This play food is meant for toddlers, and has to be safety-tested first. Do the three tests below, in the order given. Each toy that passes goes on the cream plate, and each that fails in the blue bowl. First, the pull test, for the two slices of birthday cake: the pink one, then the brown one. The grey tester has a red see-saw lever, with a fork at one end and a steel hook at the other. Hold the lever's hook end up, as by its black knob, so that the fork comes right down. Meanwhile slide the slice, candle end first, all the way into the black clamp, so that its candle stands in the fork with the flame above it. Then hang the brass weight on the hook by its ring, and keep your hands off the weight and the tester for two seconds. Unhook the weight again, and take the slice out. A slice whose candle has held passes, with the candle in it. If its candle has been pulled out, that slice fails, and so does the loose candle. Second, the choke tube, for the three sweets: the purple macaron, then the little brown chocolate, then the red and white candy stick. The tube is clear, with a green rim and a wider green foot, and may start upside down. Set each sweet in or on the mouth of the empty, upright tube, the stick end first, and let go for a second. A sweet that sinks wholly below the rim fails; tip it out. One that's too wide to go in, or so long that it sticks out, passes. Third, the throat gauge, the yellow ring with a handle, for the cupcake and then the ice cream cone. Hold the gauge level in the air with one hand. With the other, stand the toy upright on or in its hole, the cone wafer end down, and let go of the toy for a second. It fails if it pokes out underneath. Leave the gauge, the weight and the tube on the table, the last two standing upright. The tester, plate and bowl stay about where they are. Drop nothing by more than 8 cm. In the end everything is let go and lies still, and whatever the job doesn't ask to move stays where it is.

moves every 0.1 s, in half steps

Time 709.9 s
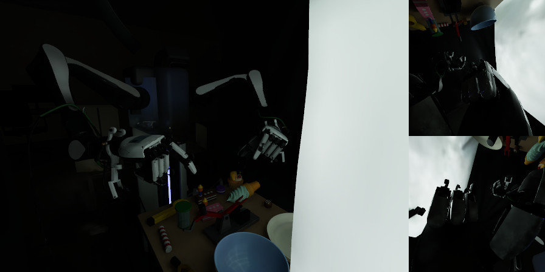C515 R484555358574540555432549555095 L541558398408528473517466407100

R507506496502502512500 L487514495512498491500
R515512493503504524500 L477528488525498481500
R518510490504504528500 L468530486528498476500
R520508490506504527500 L468526486526496476500
R520510488504506530460 L470526486528496478500
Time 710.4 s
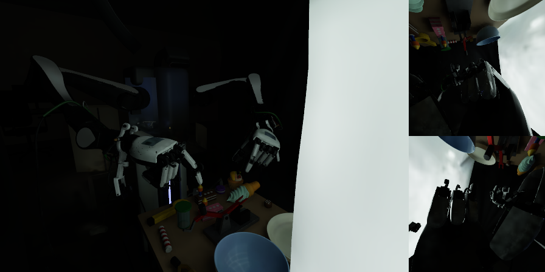C515 R487559356565553555425531558090 L534565396414547480514484402100

R522512489504508530460 L470526486528496478500
R525514491503512532460 L472526483525492474460
R527514492501514533476 L466526485523490475460
R528514498500514531488 L459528488522488477464
R520508498497510517500 L469516490509490484481
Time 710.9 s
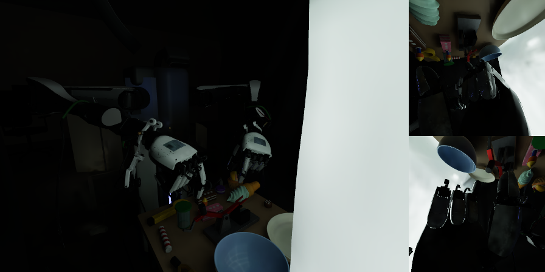C515 R491562354555566551426511567044 L529571393425564485522503402061

R520510496493510518500 L474520485505490474492
R522516497497516523500 L472532485508486468500
R528518498493520526500 L456538485508480472500
R533516501492520522500 L446538485507484474500
R529516502494516520500 L446536487506488478500
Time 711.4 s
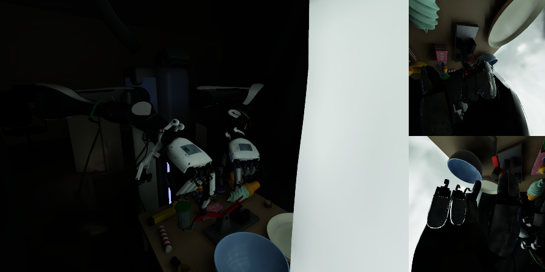C515 R496566351549579538438502578044 L524579389446582478538500408054

R523514503495512515500 L453532489507492482500
R515508501496506509500 L468520494504496489500
R507504503 L474516495504498491500
R502500500 L483516495504496491500
L485516495504494491500
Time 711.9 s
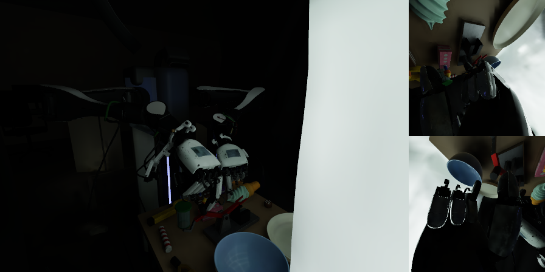C515 R499567352546582534441500580044 L518584388455587478544500410054

L485514495504496491500
L485512495504496491500
L487512495505496493500
L487514495505496493500
L491510496503498495500
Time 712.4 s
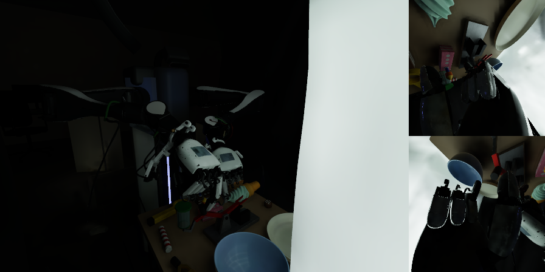C515 R499567352546582534441500580044 L515586387461590479547500412054

L495506497
hold
L504500499
L504500501
L504500501
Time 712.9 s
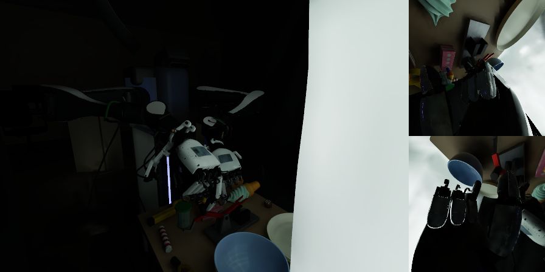C515 R499567352546582534441500580044 L514587387462590480547500412054

L504500499
hold
R506514507 L500520498
R510526510 L495538497500498498500
R513530514 L494546499
R511524514 L492532500
R508518511 L492524500
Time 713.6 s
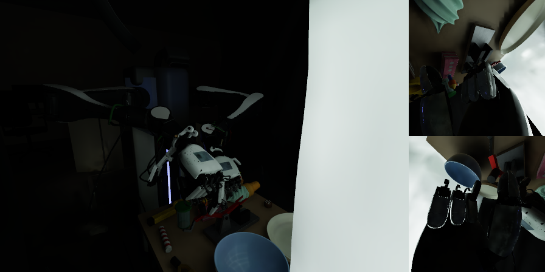C515 R501571353547582533442501581044 L514594386463591480548500412054

R506518509 L493522497
R506518507 L493522497
R506516507 L494520499
R506514507 L494518499
R505514505 L494516499
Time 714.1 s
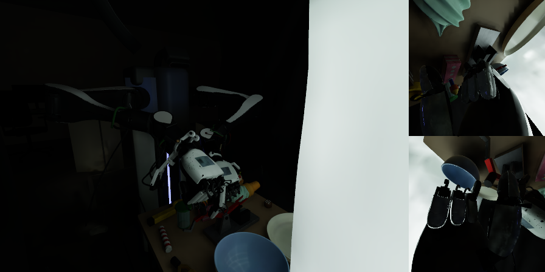C515 R501574354547582533442501581044 L514598385463591479548499412054

R505512505 L494514499
R505510505 L494512499
R503506505500500502460 L496508499500500502460
R503504504500500502460 L496504501500500502460
R503502504502498500473 L498502500500500500461
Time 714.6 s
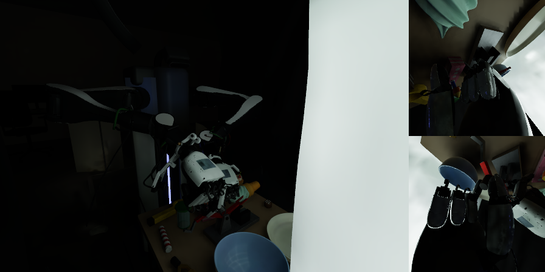C515 R502576354547582534442499581016 L513600385463591480548500412029

R502500502500498500487 L498502500500500500475
R502500500500500500487 L496502501500500500475
R502500500500500500487 L496502501500500502475
hold
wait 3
R505494503 L505472503
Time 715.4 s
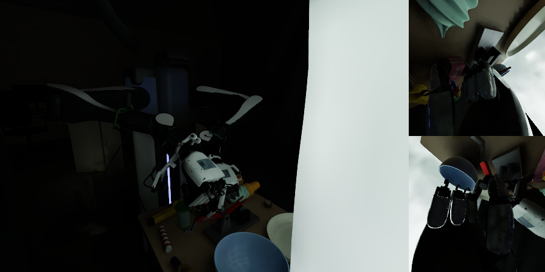C515 R502576354546582534441499581016 L513599386463591480548500412029

R508488507 L511442506
R508492509 L511444502
R508490509 L540448504493496497490
R510488510 L559458520497496496490
R513486512 L574460532
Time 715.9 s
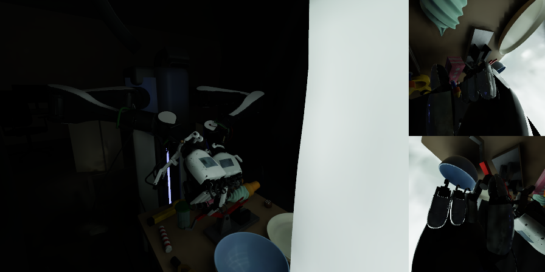C515 R503575355545583533442499581016 L517590389461590482547502412029

R510488510 L561468520497494496490
R510488510 L565468517498494498490
R512486510 L570468522498494498490
R515484511 L573464526496494499490
R512486510 L566472521497494496490
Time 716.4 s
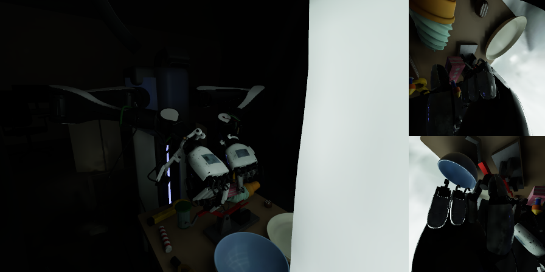C515 R504573356545583533442499582016 L530584395462590480549501413029

R510490508 L569478518497492496490
R508494507 L575482517498492498490
R506494507 L583482517498492498490
R505494505 L568484514499492496490
R505494505 L573492509499490496490
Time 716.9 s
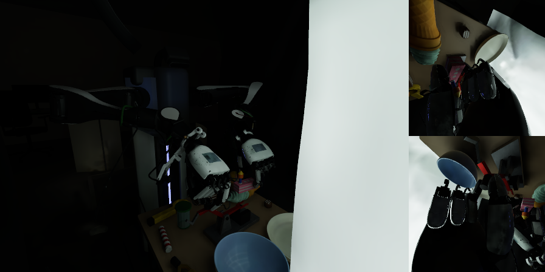C515 R504572356545583533442499582016 L543582398463591478552501415029

R505496505 L577500504498490498490
R503498504 L587504504498490498490
L569502506499490496490
L532520487499492496490
L500536469500494498490
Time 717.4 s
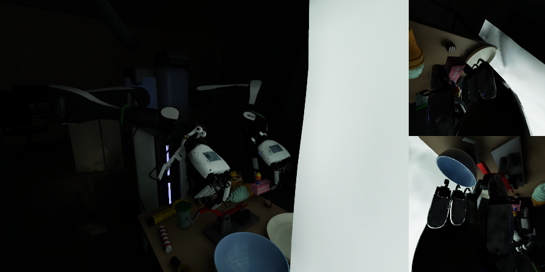C515 R505572356546582534442499581016 L557584397466590474559499419029

L484546464
L479540468502500500490
L488524480
L488516484
L486512482
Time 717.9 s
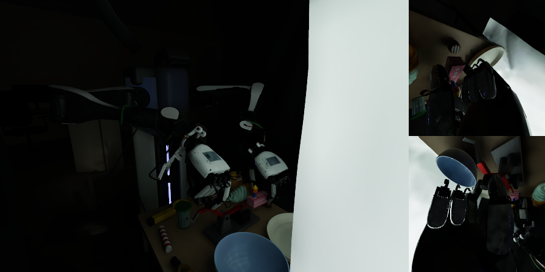C515 R505572356546582534442499581016 L553592392465590475559500419029

L488512484
L487510486
L489508488
L492506489
L494506489
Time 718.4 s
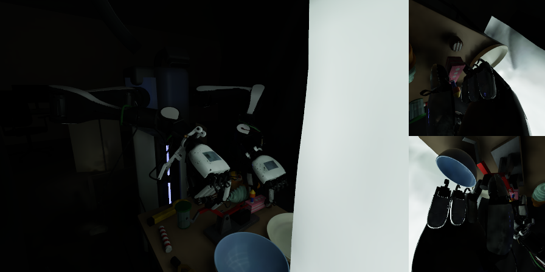C515 R505572356546582534442499581016 L550594390465590475559500419029

L492506489
L496504491
L499500494
L504498497
L504496499
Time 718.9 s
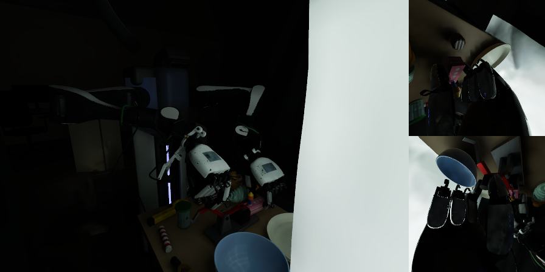C515 R505572356546582534442499581016 L549595389465590475559500419029

L505496497
L505496497
L504496499
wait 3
L488500492500492500490
L477504486500486500490
L465504479500492500490
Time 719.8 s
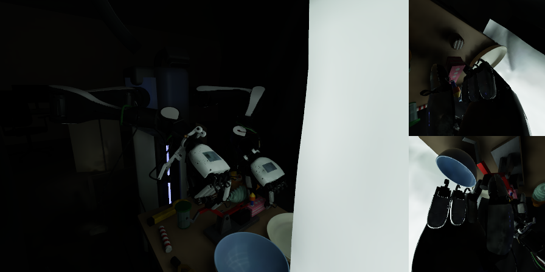C515 R505572356546582534442499581016 L549595388469591473564499423029

L458504476
L470502484
L477502486
L481502486
L481500486
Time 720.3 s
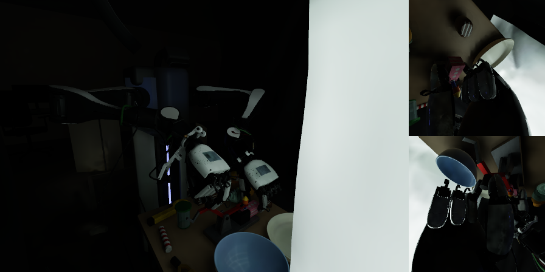C515 R505572356546582534442499581016 L543596384468591473564500423028

L483500489
L486500491
L488502490
L485500489
L481500490
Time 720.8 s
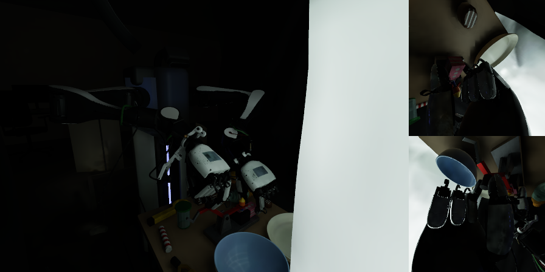C515 R505572356546582534442499581016 L540596382468591473564500423028

L484500491
L489502494
L491500496
L493500495
L493500495
L491500496
L493500495
L493500495
L493500497
L493498497
L493498497
L495500497
L495500497
L496498499
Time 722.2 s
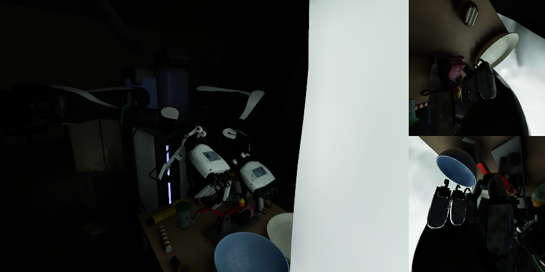C515 R505572356546582533442499581016 L540596381469591473565500424028

L496500499
hold
R498502500 L498500498498500502524
R498502498 L498500498498500500524
R498502498500500500529 L498500500500500500521
R498500498500500500529 L510504510505498497512
R500500498500500500522 L519504510504494497508
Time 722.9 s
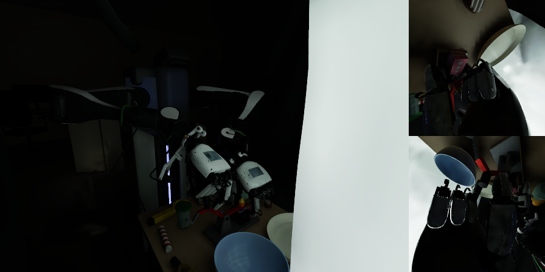C515 R506572357546582534441499581029 L536595380466590472563500422041

R495500495498500500514 L518502508502494498506
R494500493498500500509 L511502506502498498506
R495500495498502500507 L507502503502498498505
R495500495498502500505 L504500501500498500505
R497500496500500500505 L502500502500500500505
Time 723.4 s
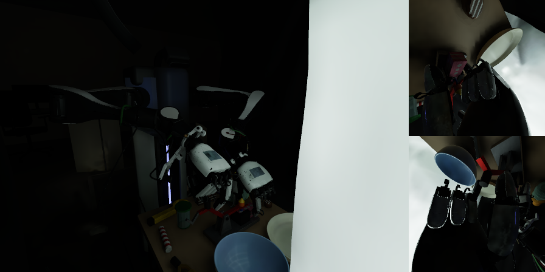C515 R506571357547582534441500581036 L537596380467590472564500423043

R498500498500500500505
L507478505
L510456508
R492474493 L514440509
R483446489 L518436508
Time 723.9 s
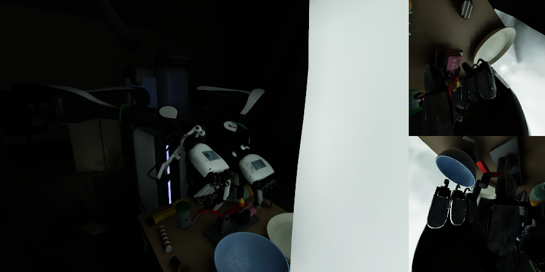C515 R504570357545582535440498580036 L539589382467591474563501422043

R470436474491492498500 L513460505
R457444462485484497500 L508482500
R458462466487488499500 L502496502
R451468463485488497500
R447466460479482496500
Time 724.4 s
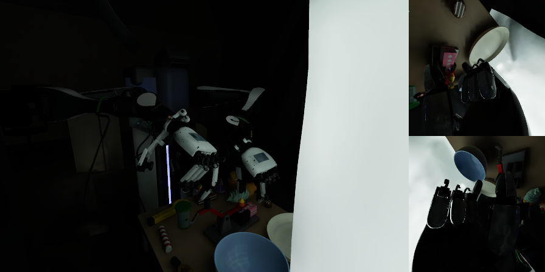C515 R496560350540587530431506572037 L540585382467590472564500423043

R459472470485486495500
R459478470483490495500
R459478470474484495500
R462480475470478494500
R460488476470480494500
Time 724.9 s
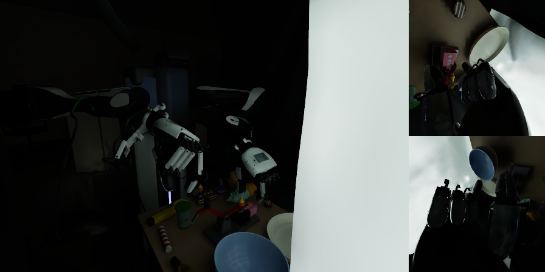C515 R488553343539590518420524555037 L540585382467590472564500423043

R465494479473478496500
R470496482473474497500
R474498485477472499500
R476500483478470503500
R476502481479470506500
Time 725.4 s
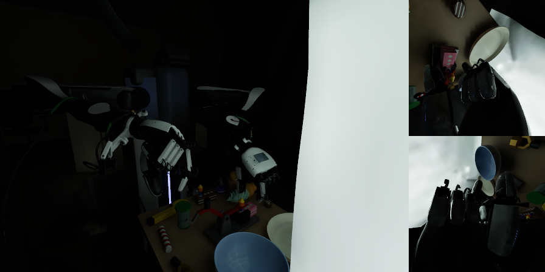C515 R482552339537593506410535525037 L540585382467590473564500423043

R477500480477470509500
R480500482477470509500
R480500482479470508500
R480502482477470509500
R482502481477470509500
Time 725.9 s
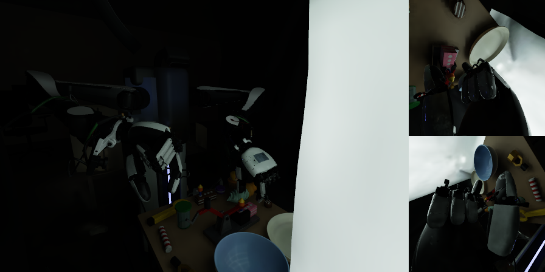C515 R478552336530595496405530492037 L540585382467590473564500423043

R483506485479472508500
R484506483477472507500
R492518489479470506500
R494524493479470508500
R500542498479470508500
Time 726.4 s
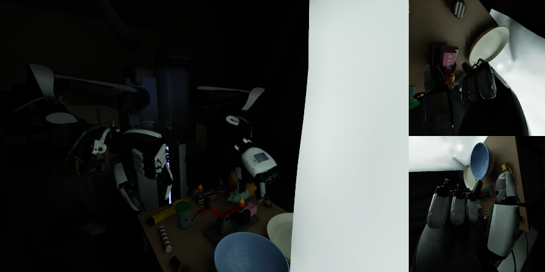C515 R475555333527595482409519463037 L540585382467590473564500423043

R504552501479468508500
R510572508486472509500
R519578512487476507500
R520580516491480506500
R523580520493482504500
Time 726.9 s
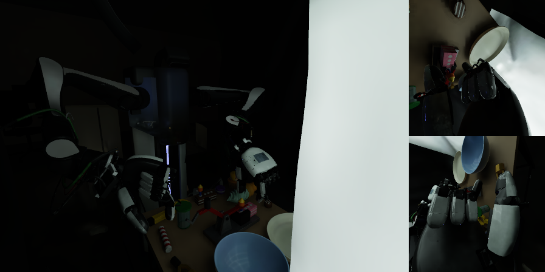C515 R478569334528592472418507443037 L540585382467590473564500423043

R522578518494484501500
R520572518495486503500
R518560517496488503500
R517548513496490501500
R512538508496492501500
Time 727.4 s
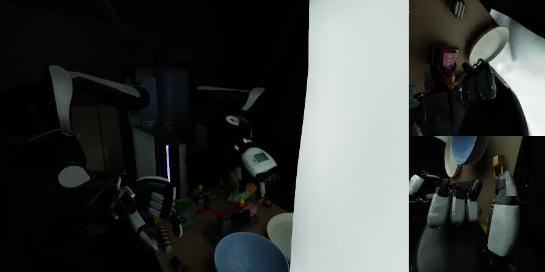C515 R482582337530590469425502434037 L540585382467590473564500423043

R509532506498494500500
R508526507498496500500
R507522505498496500500
R507520505498496500500
R507518503498496498500
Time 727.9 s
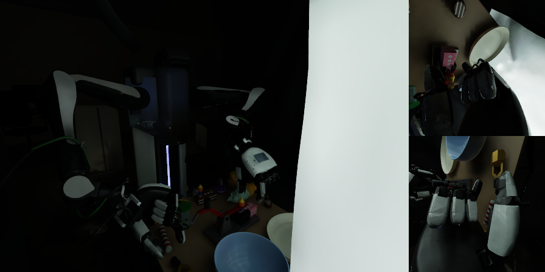C515 R483587338531589468427501431037 L540585382467590473564500423043

R505518503
R505516503498498500500
R503510504
R502506502
hold
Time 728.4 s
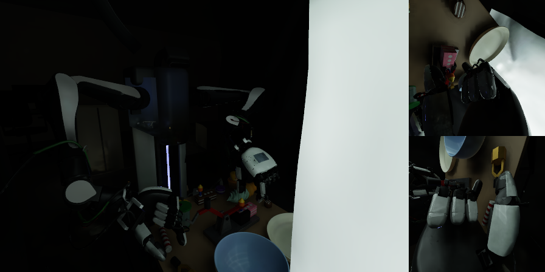C515 R484589338532589468428500430037 L540585382467590473564500423043

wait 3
R504518497
R505530497500498500500
R506536499
R506528501
R506522501
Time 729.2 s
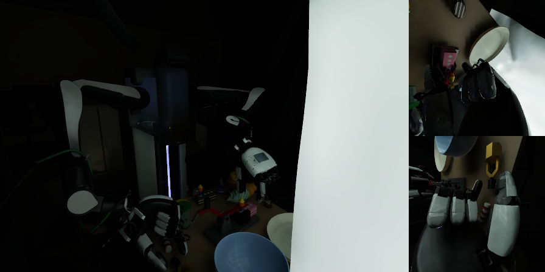C515 R484595337532589467429499430037 L540585382467590473564500423043

R506518501
R504518499
R504518499
R504516499
R504512501
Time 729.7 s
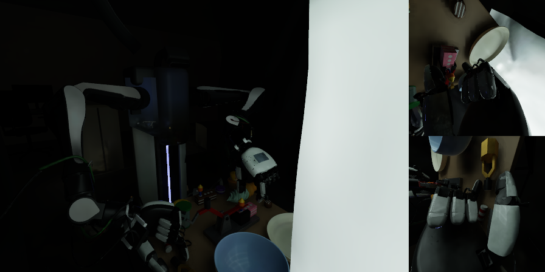C515 R485599337532589467429500430037 L540585382467590473564500423043

R504510501
R502508500
R502504500502498500462
R502502502500498500462
R502500502500500500478
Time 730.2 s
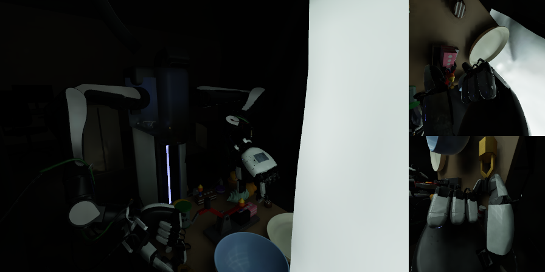C515 R485600336532589468429500429015 L540585382467590473564500423043

R500500502502500500488
R500500502500500500488
R502500502500500500488
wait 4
R498468500
R496436499504504499490
R486406491512514498490
R478384474518526496490
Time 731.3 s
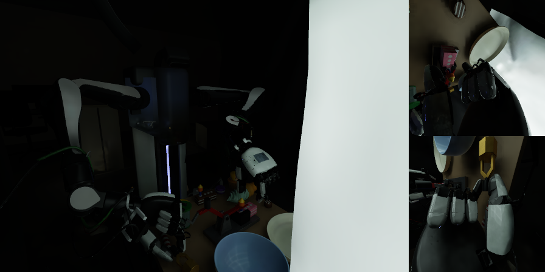C515 R485594339528592474427503432015 L540585382467590473564500423043

R471380467518532496490
R468382466515532495490
R472398473517532494490
R477410476517532492490
R482428481519532494490
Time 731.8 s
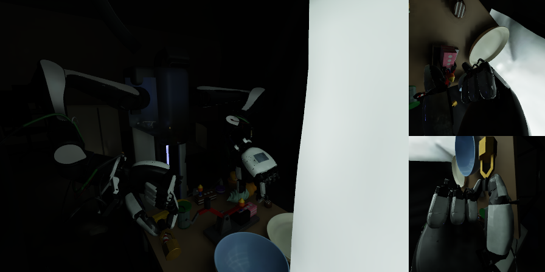C515 R479572334523597488410517459015 L540585382467590473564500423043

R485438487519532494490
R490450490517532494490
R494460493519532494490
R497472496521532494490
R500478498519532494490
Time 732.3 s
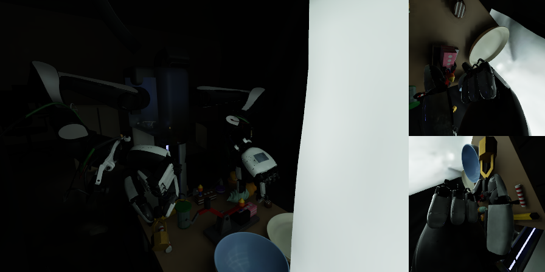C515 R478564334525597502404525490015 L540585382467590473564500423043

R500484500522530495490
R502488502522530495490
R502490500519530494490
R502492502521532494490
R503492504523532493490
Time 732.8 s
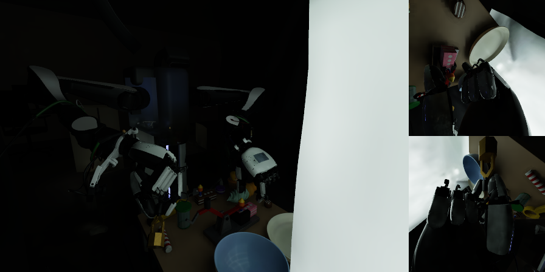C515 R478563335530594515406527522015 L540585382467590473564500423043

R505492503521530494490
R507494505521530494490
R510496508522530495490
R517500513524530497490
R524502517524528497490
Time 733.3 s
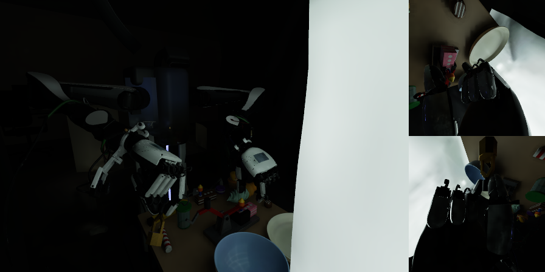C515 R480563337539589525418522553015 L540585382467590473564500423043

R529504521524526497490
R534506524524526499490
R533506522523522501490
R533506522520518500490
R530502518516514499490
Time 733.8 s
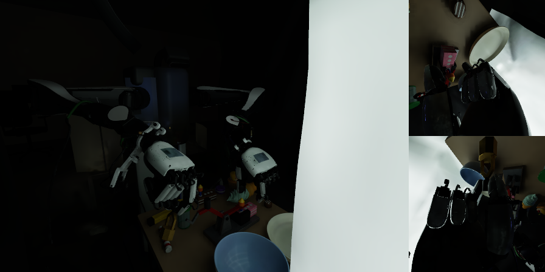C515 R486566342546582534431508572015 L540585382467590473564500423043

R518500508508506500490
R515498505506506499490
R513500501508510498490
R513500501508510500490
R515500503508508500490
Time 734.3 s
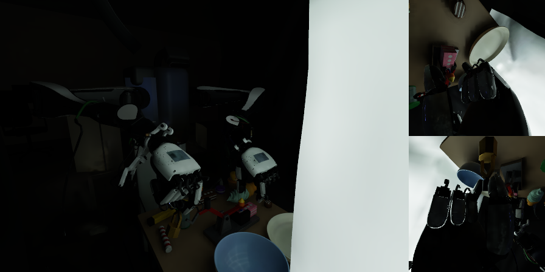C515 R488567345547580537436502577015 L540585382467590473564500423043

R517500505508508498490
R515500503508508498490
R508498500
R505494497
R503494493
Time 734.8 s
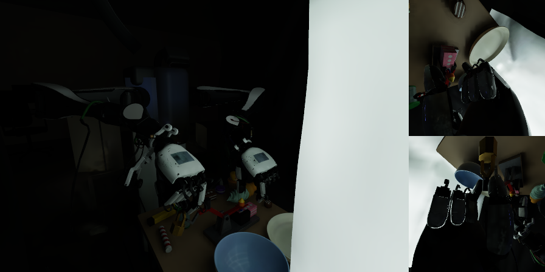C515 R491568346549578539440498580015 L540585382467590473564500423043

R501494494
R501496494
R501496494
R501496496
R502496498
hold
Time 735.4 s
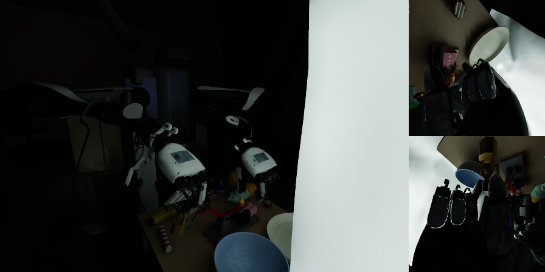C515 R491567346550578539440499580015 L540585382467590473564500423043

hold
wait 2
R507512505503500504490
R514520509508502507490
R515518511508500507490
R517516513506498501490
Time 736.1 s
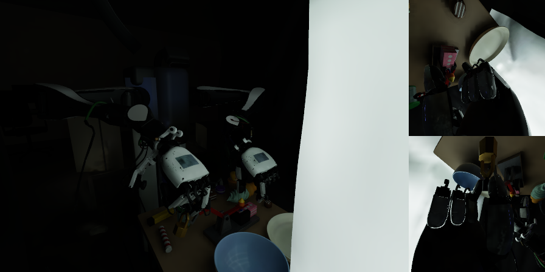C515 R493570347548577541441494580015 L540585382467590473564500423043

R514516509
R510518508504500497490
R508516507
R506514507510498490490
R503512504516498480490
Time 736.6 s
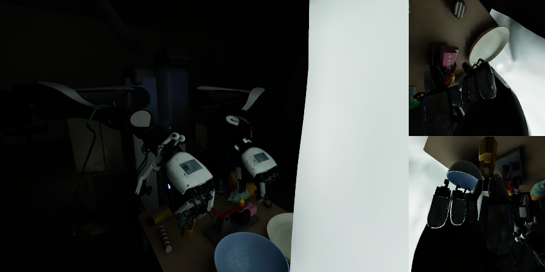C515 R496573349553571546439494579015 L540585382467590473564500423043

R496510499519502476490
R485510489517502476490
R486510491516500478490
R488510492515500483490
R491508496507500492528
